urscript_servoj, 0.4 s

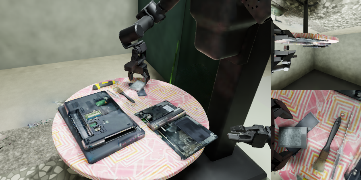R joints -13 -51 39 -114 -71 83 -27, 240 -257 35, 0 0 -100, 65 -76 0, 92. L joints 16 50 -88 -70 146 -27 -94, 22 273 35, 86 -52 0, 1 0 100, 31. Camera 618 703 636, -29 -79 -54, -94 35 0
servoj([-0.2213, -0.8962, 0.6886, -1.9972, -1.2385, 1.4551, -0.4685]) # right
rq_move(34) # right
servoj([0.2787, 0.8751, -1.5357, -1.2258, 2.5478, -0.4736, -1.6478]) # left
rq_move(181) # left

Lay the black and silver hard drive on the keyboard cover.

servoj([-0.2594, -0.9489, 0.7524, -1.9934, -1.2511, 1.3985, -0.4462]) # right
rq_move(33) # right
rq_move(183) # left
